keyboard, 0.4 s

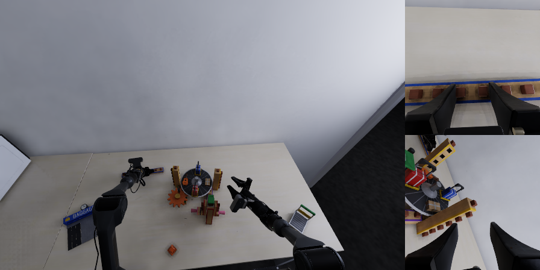R 161 761 407, -57 18 80, 31 -86 41, 45. L -354 943 580, -11 78 61, 98 -1 18, 48. Camera 971, 2 72 69, 100 -2 0

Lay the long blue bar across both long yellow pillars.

R> x1 L> a1 r7 x16
